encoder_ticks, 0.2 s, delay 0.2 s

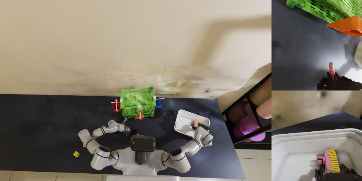R joints 40 65 141 -61 122 -40 37, 364 -562 26, 66 -18 -73, -35 -93 -8, 59. L joints -31 -87 130 106 109 55 111, 262 23 101, 7 -59 -80, 22 -78 59, 15. Camera -126 14 1422, 54 2 -84, 3 -100 -1
2501,2792,3650,1350,3440,1596,2464,59,1690,1058,3523,3250,3292,2675,3314,15

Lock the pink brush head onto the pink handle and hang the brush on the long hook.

2499,2794,3651,1353,3438,1600,2466,0,1690,1058,3523,3250,3292,2675,3314,0
